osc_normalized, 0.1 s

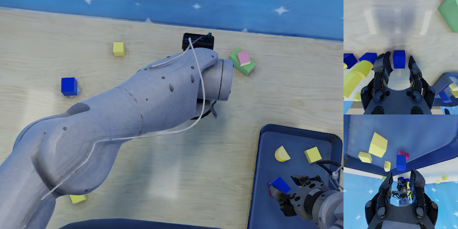R 294 -236 76, 29 31 -91, -74 67 0, 45. L 491 -28 18, 17 0 -99, 3 -100 0, 44. Camera 197 -4 1020, 23 3 -97, 14 -99 0

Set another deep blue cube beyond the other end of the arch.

[0.000, 0.000, 0.000, 0.000, 0.000, 0.000, 0.25, 0.000, 0.000, 0.000, 0.000, 0.000, 0.000, 0.26]
